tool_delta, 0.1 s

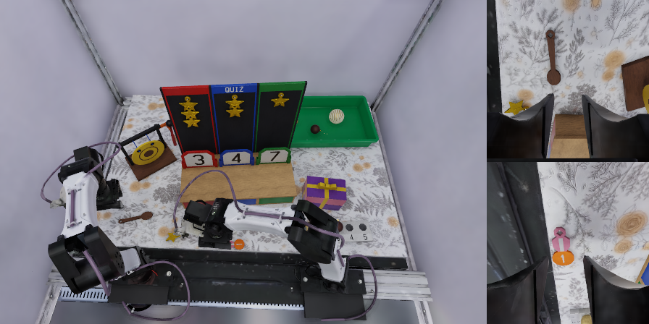R -56 947 264, -15 99 3, 4 -2 100, 45. L -406 874 365, -20 98 4, -25 -9 96, 36. Camera 999, 0 86 51, 100 -1 0

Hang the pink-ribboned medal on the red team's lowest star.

R495495503502497498499 L496478509510495503499
